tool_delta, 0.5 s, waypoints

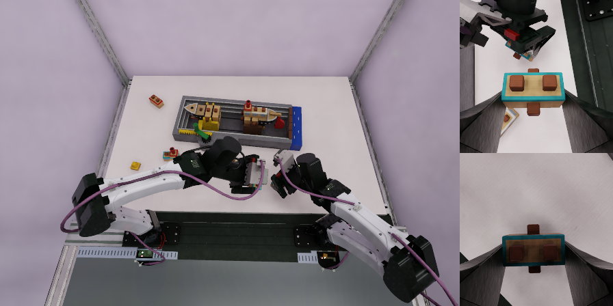R 171 867 355, -55 66 51, 68 0 73, 63. L 68 747 310, 83 56 1, -15 25 -96, 63. Camera 935, -1 88 48, 100 2 0

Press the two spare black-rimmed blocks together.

R515496483502502498459 L502506503496501502459
